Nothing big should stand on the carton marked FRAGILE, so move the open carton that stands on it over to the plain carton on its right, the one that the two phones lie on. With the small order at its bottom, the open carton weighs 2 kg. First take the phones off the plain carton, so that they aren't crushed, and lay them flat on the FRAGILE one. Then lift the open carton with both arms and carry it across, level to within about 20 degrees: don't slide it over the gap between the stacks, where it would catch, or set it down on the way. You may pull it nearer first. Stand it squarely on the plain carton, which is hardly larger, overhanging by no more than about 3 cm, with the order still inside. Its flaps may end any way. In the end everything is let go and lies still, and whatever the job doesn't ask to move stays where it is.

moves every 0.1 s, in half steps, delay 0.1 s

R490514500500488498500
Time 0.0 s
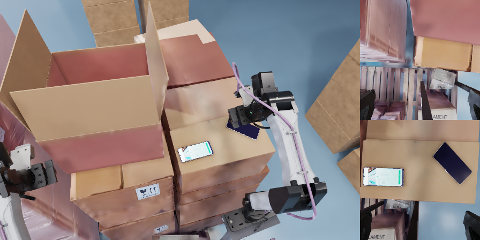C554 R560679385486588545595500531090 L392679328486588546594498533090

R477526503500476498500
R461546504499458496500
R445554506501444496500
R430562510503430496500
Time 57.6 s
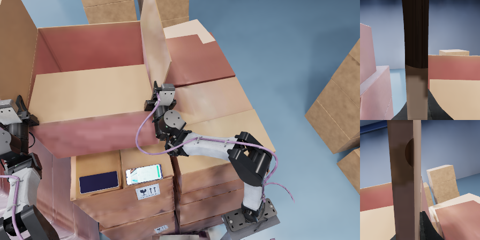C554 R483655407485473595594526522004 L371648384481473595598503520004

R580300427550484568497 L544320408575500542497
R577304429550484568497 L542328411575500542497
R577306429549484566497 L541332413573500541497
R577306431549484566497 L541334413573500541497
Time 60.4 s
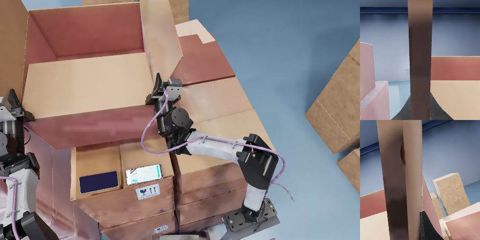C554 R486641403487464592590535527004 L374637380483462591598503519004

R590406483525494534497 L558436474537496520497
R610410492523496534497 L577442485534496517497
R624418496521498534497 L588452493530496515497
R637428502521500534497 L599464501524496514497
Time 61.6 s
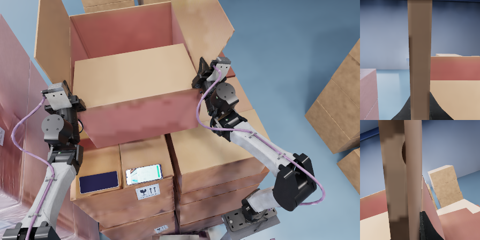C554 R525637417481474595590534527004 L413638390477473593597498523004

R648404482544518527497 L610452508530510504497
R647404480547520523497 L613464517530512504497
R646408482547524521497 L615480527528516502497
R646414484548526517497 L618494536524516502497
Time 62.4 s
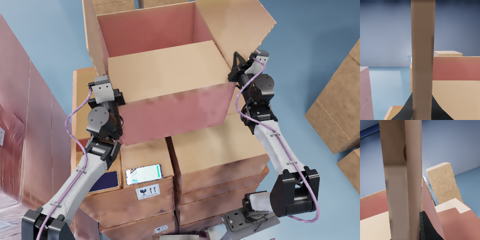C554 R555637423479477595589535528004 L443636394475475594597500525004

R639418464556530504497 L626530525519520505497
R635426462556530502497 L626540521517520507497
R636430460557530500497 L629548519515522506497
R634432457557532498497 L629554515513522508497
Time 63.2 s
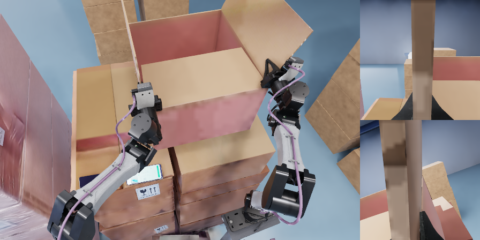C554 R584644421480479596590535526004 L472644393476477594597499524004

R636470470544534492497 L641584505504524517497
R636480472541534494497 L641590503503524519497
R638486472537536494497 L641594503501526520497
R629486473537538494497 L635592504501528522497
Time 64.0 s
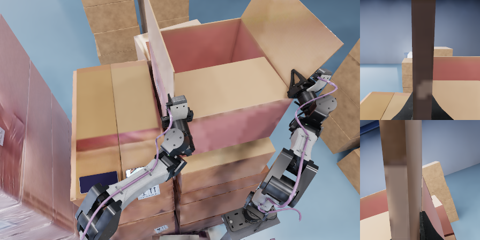C554 R607651415479479596590535527004 L496651387476477594597499525004

R595480486533542497497 L597582517500530526497
R585478488533542497497 L586578519500530526497
R576478493533542497497 L580578522500530526497
R572476495533542497497 L575578525500532524497
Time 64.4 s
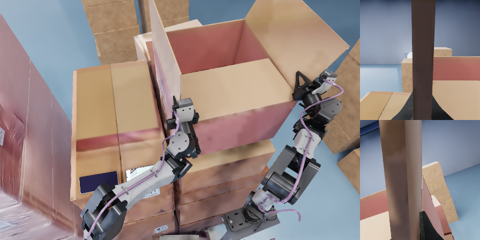C554 R611652414479478595590535527004 L499652386476477594597499525004

R574474493533544497497 L575578527500532524497
R574476493533544497497 L575580527500532524497
R574476495531544497497 L575580527500532524497
R574476493531544497497 L575580527500532524497
R574476493531544497497 L575580527500532524497
R572486493531544495497 L577594528498532526497
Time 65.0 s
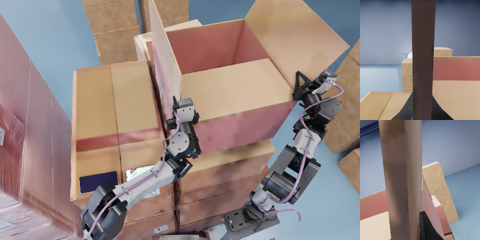C554 R611652414479478595589535528004 L499652385475476594597499525004

R572496493531544497497 L577606526498532526497
R572508493529542496497 L577614524496532528497
R570514494529542498497 L578616520492532529497
R570514494527542498497 L580616520490532529497
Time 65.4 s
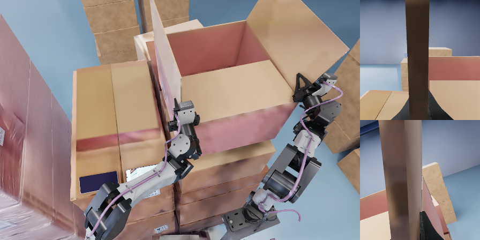C554 R612655414480478595590534527004 L500656386475476594597498525004

R570514492527542498497 L580618518487530530497
R570512490525542498497 L582622516487530530497
R570514490525542496497 L583628515485530530497
R568514490525542496497 L579628514485530530497
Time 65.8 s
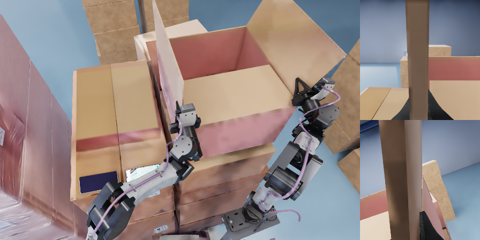C554 R614661414481480596590535525004 L502661387476478595597499524004

R566516492525540496497 L575628511485528530497
R562516491525540496497 L571628511485528530497
R560514491525540496497 L568626508487528530497
R556512488527540496497 L564626508488526528497
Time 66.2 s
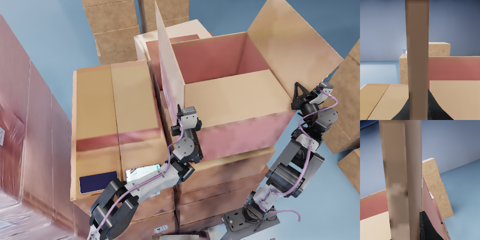C554 R615666414482482597591535524004 L503667388477480595597500523004

R556512488527538496497 L562626505490526529497
R556510490525538498497 L560622505487526530497
R554512494520538499497 L558628507483524532497
R555520498516538502497 L559636509480524535497
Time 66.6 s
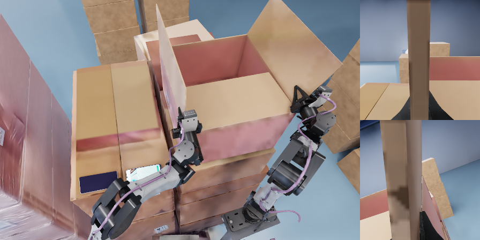C554 R616669413482481596591535524004 L503669387477479595597500523004

R557528500514538504497 L559644513476522537497
R556536502509536505497 L559652513474522539497
R556544504507536507497 L556660515471520542497
R556554506502534510497 L556670515469520544497
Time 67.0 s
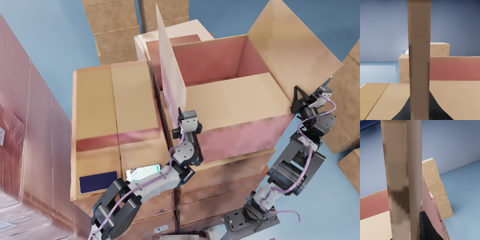C554 R616670413482481596591535524004 L503669387477479595597500523003

R555564508498534512497 L554680514465518545497
R555580510493532517497 L552696516460516551497
R555596512487530520497 L550712516455514554497
R553614514480530525497 L546728517451512559497
R550630518475528529497 L542746516446510565497
R548648517469526534497 L538762516441506568497
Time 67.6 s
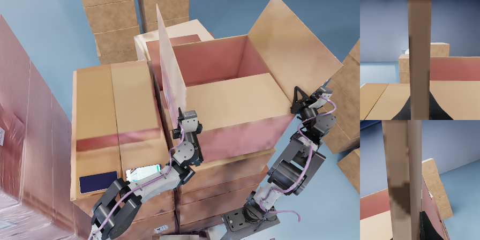C554 R616670412482481597591535524004 L504669387478479595597500523003

R546664519462524537497 L534778515434504573497
R542678518457522542497 L530790515432502577497
R537692520453520545497 L524800514427500580497
R537690520453520545497 L524800514427500580497
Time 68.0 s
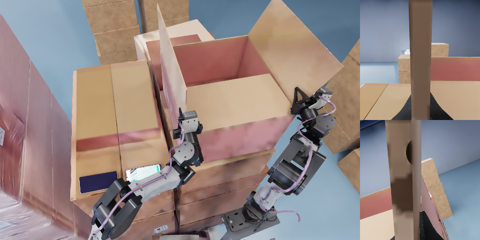C554 R617671412483481597591535523004 L504669387478478595598500522003

R537686522453520545497 L522800513428498578497
R535684521453520545497 L522800513428498578497
R535684521453520545497 L522800513427498580497
R535684521453520545497 L522800513427498580497
R535684521453520545497 L522798513427498580497
R535684521453520545497 L522800513427498580497
R535684521453520545497 L522800513427498580497
R544682519453522545514 L526784514430498576514
R554680516453526545510 L530770515432500575511
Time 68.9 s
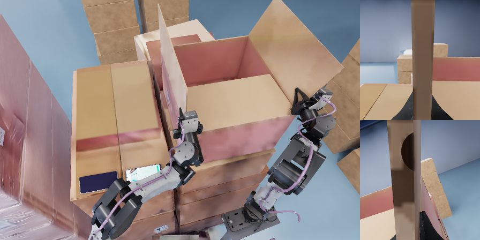C554 R617672412484482597591536522005 L505670387479478595598500521005

R565670512455528546530 L536746514437502571530
R577658510457532544522 L542720514439504568521
R585644503457532546531 L546706505439504570529
R590630495459530546519 L549692495439504570519
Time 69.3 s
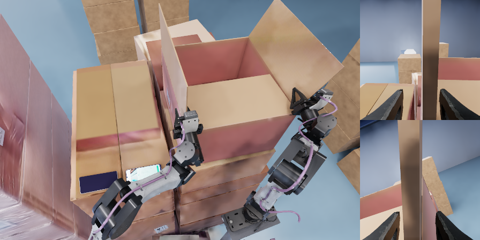C554 R618672412484483597590538522039 L504669387479479595598500522039

R588620477461530547519 L551684473441504570519
R585612460465528547510 L554670451443504568510
R586612438466530550505 L554662425445506569505
R588614426468532552500 L554670413445508573500
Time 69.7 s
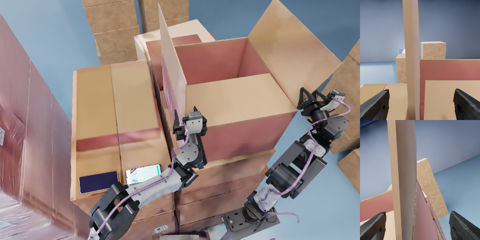C554 R625666405488483598591537518062 L508664381481480596598501519062

R590620414469536556500 L552686407444512576500
R589630408471540560500 L553694405444516578500
R588642414472542563500 L550702412445518581500
R588646424474544565500 L548704422448520579500
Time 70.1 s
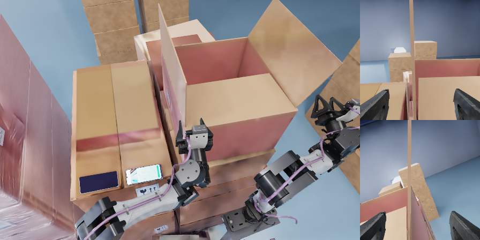C554 R630659388497483598594534509062 L512658364490482598599501510062

R585650444476540565500 L543710442450518577500
R583652458478538567500 L543714458454516580500
R578656479480532568500 L539720482456510580500
R576658493482528568500 L537724495457506583500
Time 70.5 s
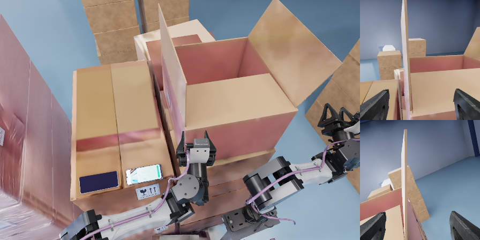C554 R633657378506484599594534500062 L514655352499484599600501501062

R573658501484526566500 L536722503459506581500
R575656501484526564500 L536720503459504581500
R575654501484528564500 L536718503459504581500
R575652501485528562500 L536714503460504579500
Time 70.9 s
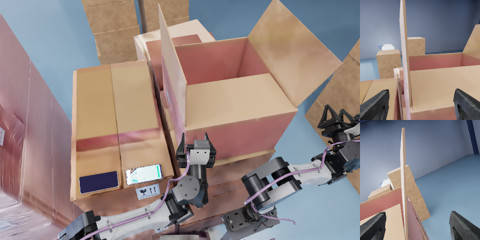C554 R632658377507485599593536499062 L514656352500486599600502500062

R575652501485528562500 L534714503462504579500
R575652501485528562500 L534712503462504579500
R575650501485528562500 L534712503462504579500
R575650501485528562500 L534712503462504577500
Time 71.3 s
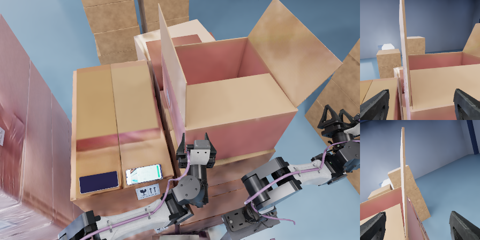C554 R633659377507485599593537499062 L514657352500486599600503500062

R573640501485526558500 L534712501462504577500
R573630501486526554500 L534712501462504579500
R571628501486526553500 L534712503462504579500
R571628501486526553500 L532712503462504577500
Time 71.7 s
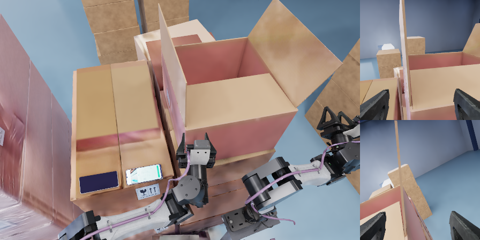C554 R633661377508487599591540498062 L514657352500486599600503500062

R569624500486526551500 L534712503462504577500
R569624500486526551500 L534712503462504579500
R569624500486526551500 L534712503462504579500
R569624500486526551500 L534712503462504579500
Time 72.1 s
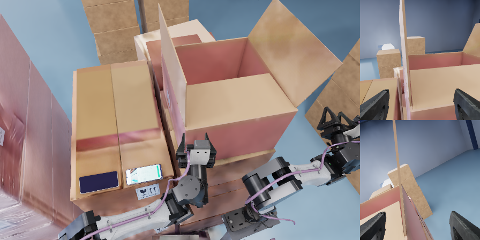C554 R633661377508487599591541498062 L514657352500486599600503500062

R569624500489526549500 L534712503462504577500
R567622500489526549500 L534712503462504577500
R567622500489526549500 L532702505462504575500
R567622500487526549500 L530696504465504574500
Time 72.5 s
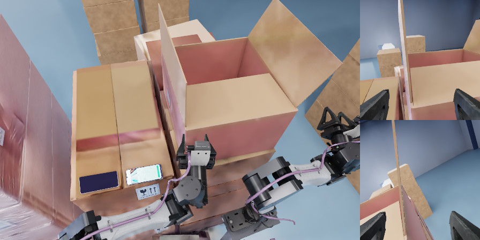C554 R633661377508487599591541498062 L514659352501487599600505500062

R567622500487526549500 L530694504465504574500
R567622500489526549500 L530692504465504572500
R567622500489526549500 L530690504465504572500
R567622500489526549500 L530690504465504572500
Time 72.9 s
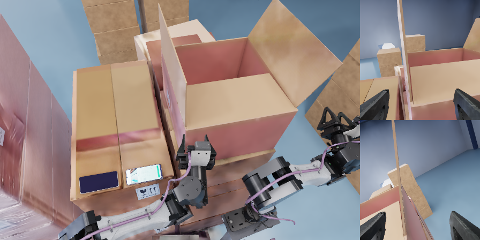C554 R633661377508487599591541498062 L514659352501488599600506500062

R567622500486526551500 L528690504467504572500
R567622500486526551500 L528688504467504570500
R561612499489524547500 L528688504467502570500
R555600498490524539500 L528684504467502570500
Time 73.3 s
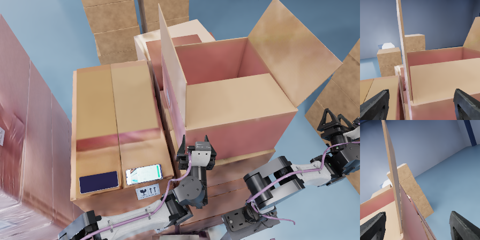C554 R635664378509489599589545497062 L514660352501488599600506500062

R553598498490524539500 L528684504467502570500
R553594498490524537500 L528684504467502570500
R553594500490522537500 L528684504467502570500
R551594500490522537500 L528684504468502568500
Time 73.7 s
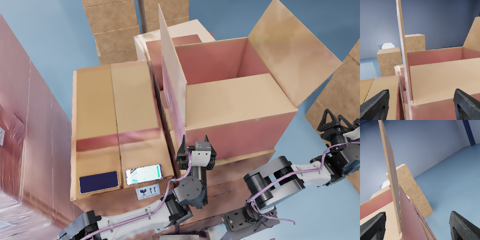C554 R635665378510489599589546496062 L514660352501488599600507499062

R551594500490522537500 L525678506468502568500
R551594500490522537500 L521656505471502560500
R551594500490522537500 L514626504474502553500
R551594500490522537500 L512616502476502549500
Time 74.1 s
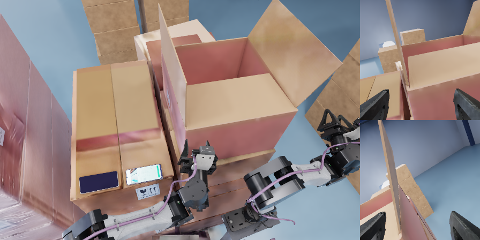C554 R636666378511489599588547495062 L516668352503493600599515499062

R545582499491520533500 L512616502476502549500
R533552497492516523500 L510614501477502547500
R521524497496512512500 L510614501477502547500
R515512496499510506500 L510614501477502547500
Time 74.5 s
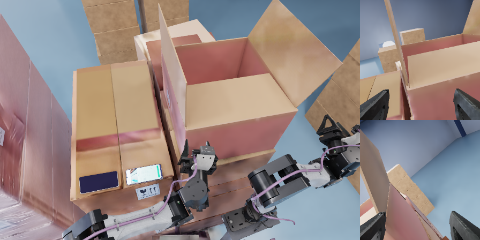C554 R640676378517495598581558489062 L517669352503493600599516498062

R513508496499508504500 L510614501477500547500
R512508498499508504500 L510614501477500547500
R512508498499506504500 L510612501479500545500
R512508498499506504500 L510612501479500545500
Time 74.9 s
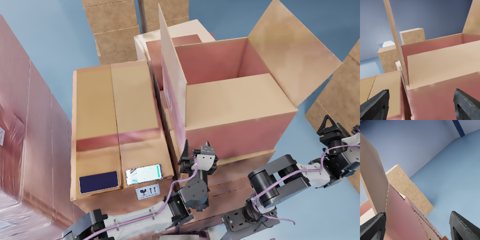C554 R640676378518495598580558488062 L517669352503493600599517498062

R510508498499506504500 L510612501479500545500
R510508498499506504500 L510612501479500545500
R510508498499506504500 L510612501479500545500
R510506498499506504500 L510612501479500545500
R510506498499506504500 L510612501477500545500
R510506498499506504500 L510614501477500545500
R509508497499506504500 L508606503479500543500
R509508497499506504500 L506594501482500540500
R509506497499506504500 L506590501482500538500
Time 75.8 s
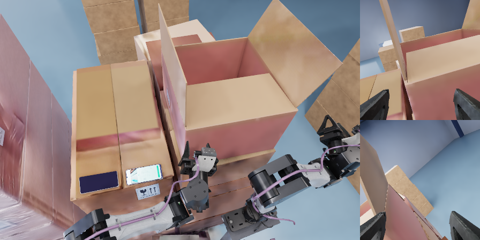C554 R640676378519495598580558487062 L517672352503495600598520498062

R509506497 L506588503482500538500
R509506497 L506586503482500538500
R506506499 L506586501482500538500
R506506499 L506586503482500538500
R507506497 L506586503482500538500
R507508497 L506586501482500538500
R506506499 L506586501482500538500
R506506499 L506586503482500538500
R506508499 L506586503482500538500
R506508499 L506586503482500538500
R506506499 L506586503482500538500
R506506499 L506586503482500538500
R506506499 L504580501482500536500
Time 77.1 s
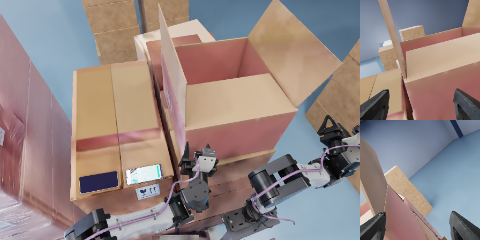C554 R641676378519495598580558487062 L517674352504496600598522497062

R506506499 L502562500485500530500
R506506499 L500540500489500521500
R504506499 L500526500491500517500
R502506498 L500524500492500515500
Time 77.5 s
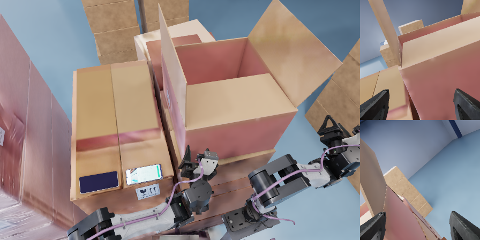C554 R641676378521495598580559486062 L518680353504500600595530496062

R502504498 L500524500494500515500
L500522500494500513500
L500522500494500513500
L500522500494500513500
L500522500494500513500
L500522500494500513500
L500520498494500513500
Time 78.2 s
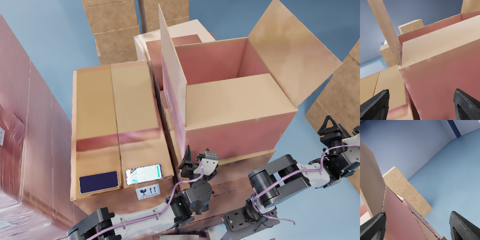C554 R642677377521496598579560485062 L518681353504501600595531496062

L498518500494500511500
L498512500495500507500
L500508500497500506500
L498506500
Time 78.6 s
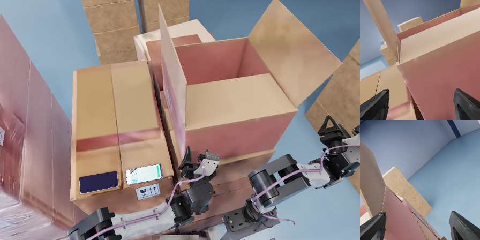C554 R642677377521496598579560485062 L518682353504503600594534496062

hold
hold
hold
hold
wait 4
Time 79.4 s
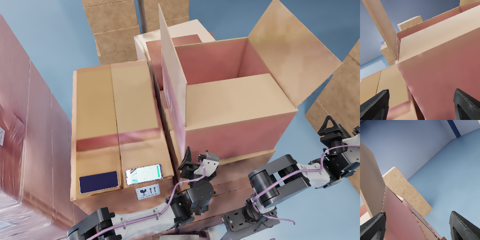C554 R642677377521496598579560485062 L518683353504503600593536495062

hold
hold
hold
hold
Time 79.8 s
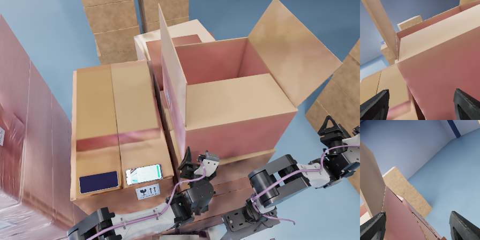C554 R642677377521496598579560485062 L518683353504504600593536495062

hold
hold
hold
hold
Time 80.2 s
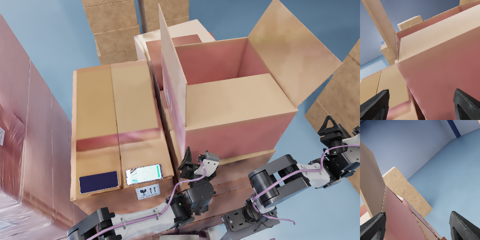C554 R642677377521496598579560485062 L518683353504504600593536495062

hold
hold
hold
hold
